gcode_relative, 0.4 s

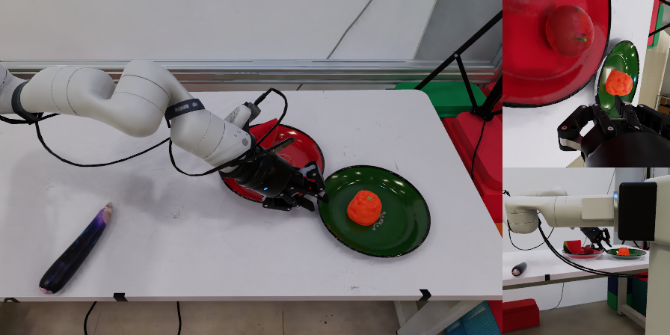R 529 -120 62, 40 -60 -69, 39 -57 72, 33. Camera 131 -217 627, 55 34 -76, 51 -86 -2

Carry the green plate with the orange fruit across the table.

G91 G1 X1.6 Y-2.4 Z-20.1 A-0.1 B0.1 C0.0 S31.1
